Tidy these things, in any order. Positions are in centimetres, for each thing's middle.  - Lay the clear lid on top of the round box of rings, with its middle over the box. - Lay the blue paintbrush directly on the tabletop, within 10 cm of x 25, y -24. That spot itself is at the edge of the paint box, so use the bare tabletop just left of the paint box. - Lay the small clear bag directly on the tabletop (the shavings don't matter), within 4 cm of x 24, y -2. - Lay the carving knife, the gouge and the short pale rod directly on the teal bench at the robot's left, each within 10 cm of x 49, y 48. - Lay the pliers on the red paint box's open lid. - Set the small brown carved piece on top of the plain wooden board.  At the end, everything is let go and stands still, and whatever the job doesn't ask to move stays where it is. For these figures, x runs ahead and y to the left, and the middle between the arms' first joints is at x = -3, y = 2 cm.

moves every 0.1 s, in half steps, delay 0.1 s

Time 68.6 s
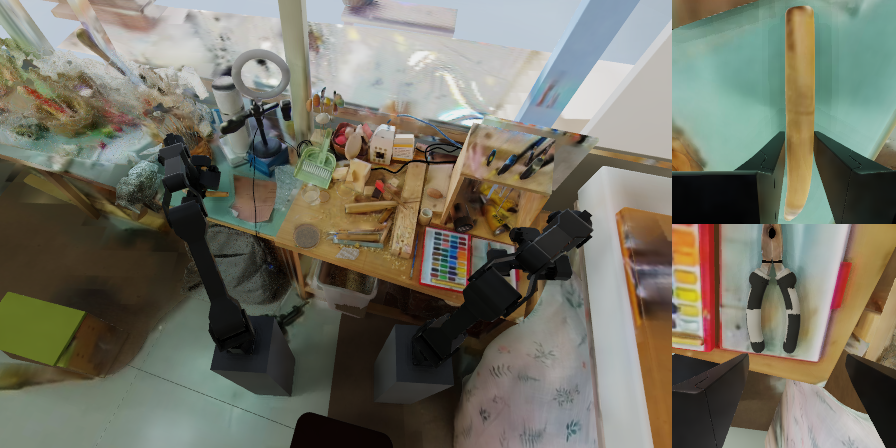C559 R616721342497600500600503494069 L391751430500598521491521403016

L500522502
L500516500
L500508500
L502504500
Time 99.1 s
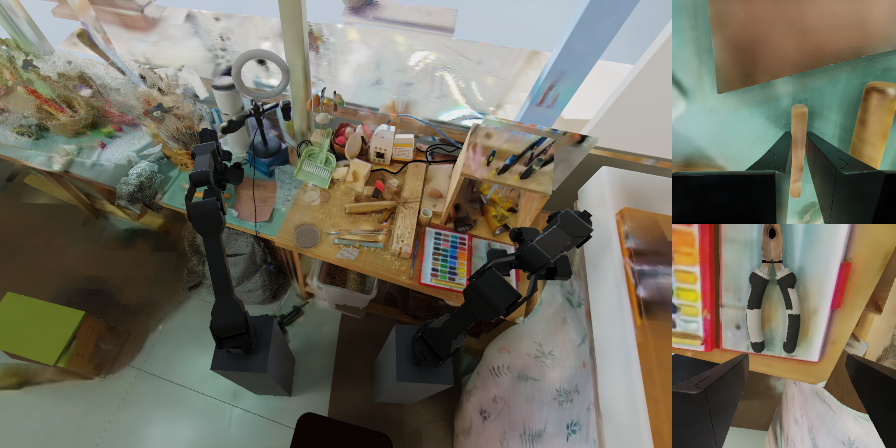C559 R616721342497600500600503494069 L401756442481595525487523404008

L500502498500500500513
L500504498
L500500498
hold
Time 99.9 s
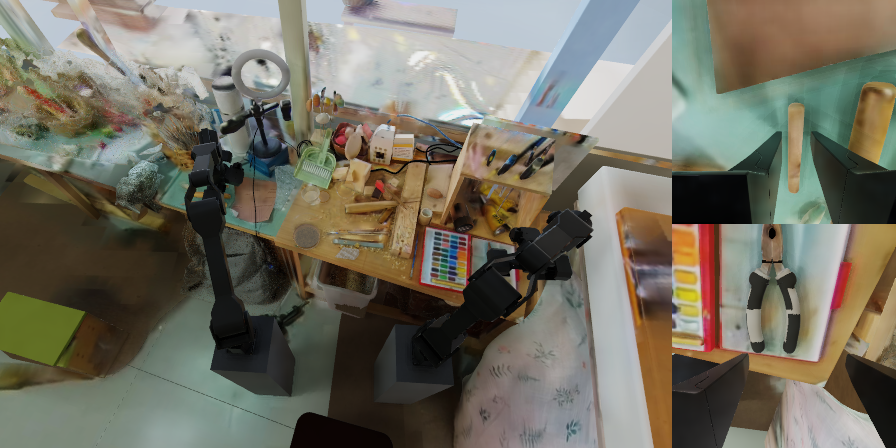C559 R616721342497600500600503494069 L401755442481595525487523404020

L502470496500500500506
L503472492500500500506
L505472490
L501482492
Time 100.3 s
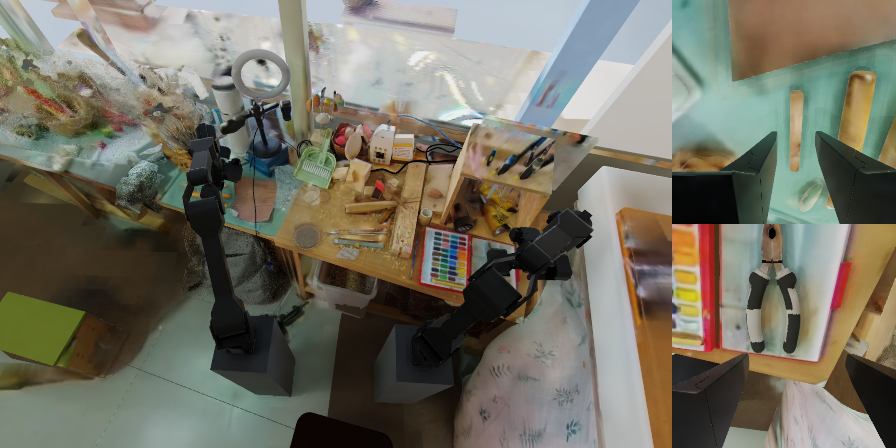C559 R616721342497600500600503494069 L402749441481595525487523404027

L505482490502500500506
L507482483500500500506
L507480485
L507480485500500500506
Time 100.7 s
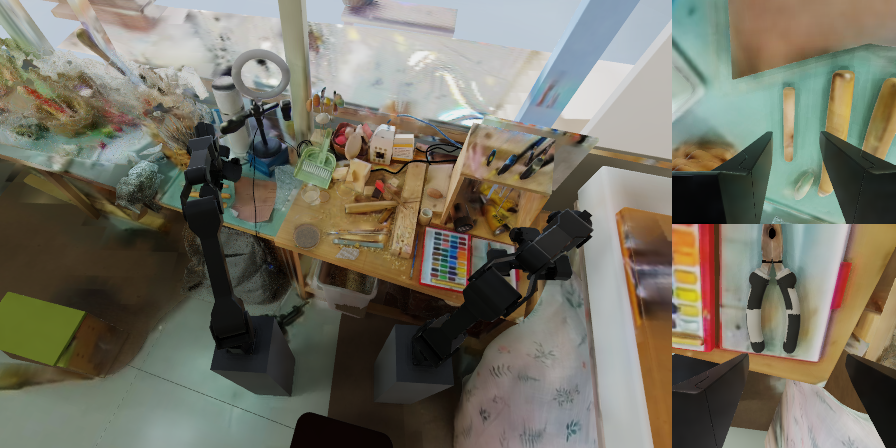C559 R616721342497600500600503494069 L403746438481595525487523404032

L507478483500500500508
L507480483
L507480483500500500505
L507478481500500500507
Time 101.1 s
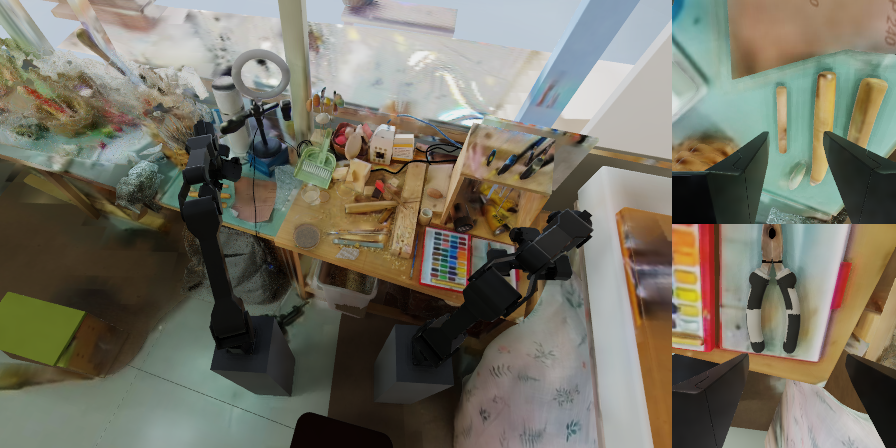C559 R616721342497600500600503494069 L404742435482595525487523404040

L507480485
L504490494
hold
hold
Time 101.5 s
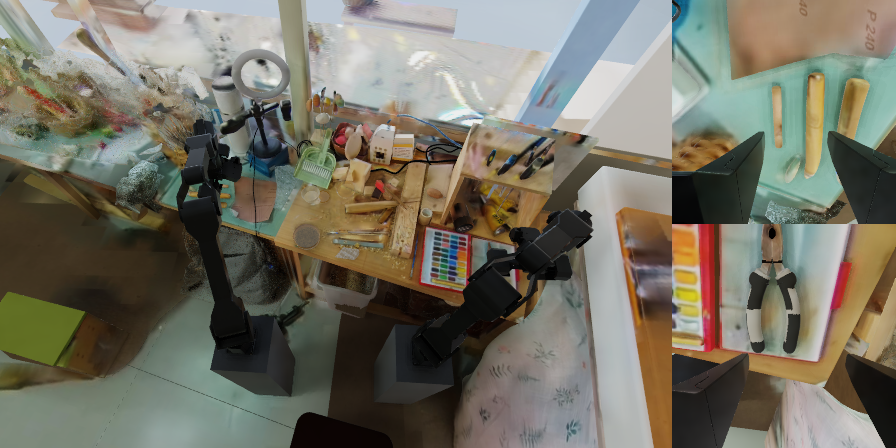C559 R616721342497600500600503494069 L405739433482595525486523404045

hold
hold
hold
hold
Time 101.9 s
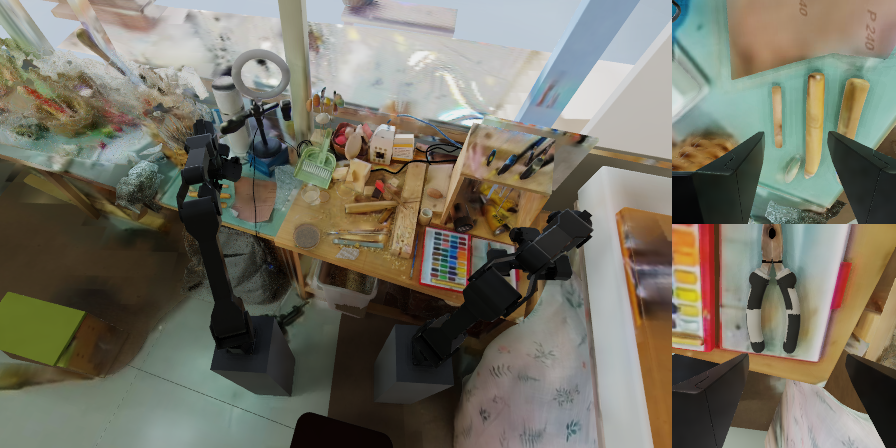C559 R616721342497600500600503494069 L405739433482595525486523404045

hold
hold
hold
hold
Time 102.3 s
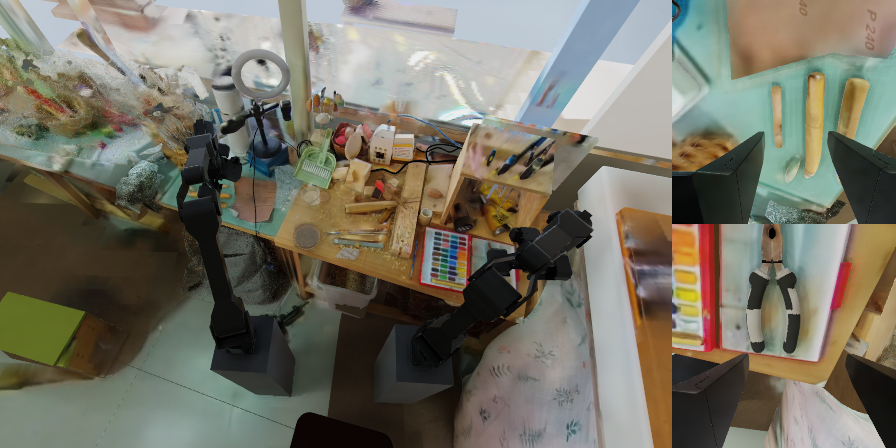C559 R616721342497600500600503494069 L405739433482595525486523404045

hold
hold
hold
hold
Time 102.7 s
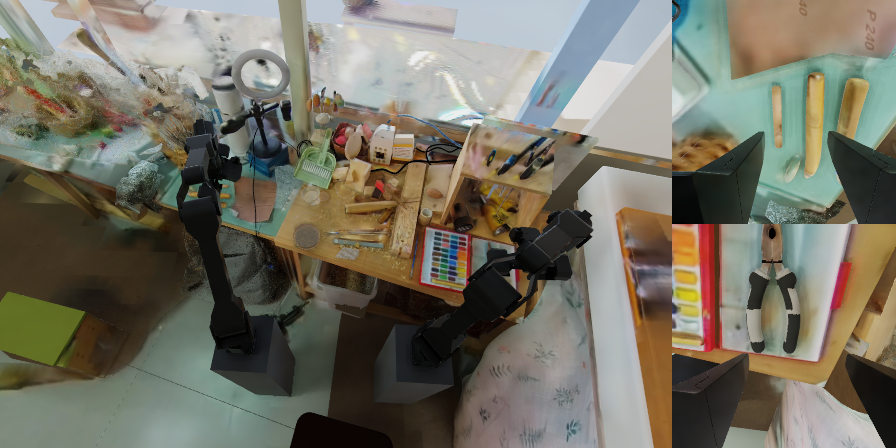C559 R616721342497600500600503494069 L405739433482595525486523404045

done
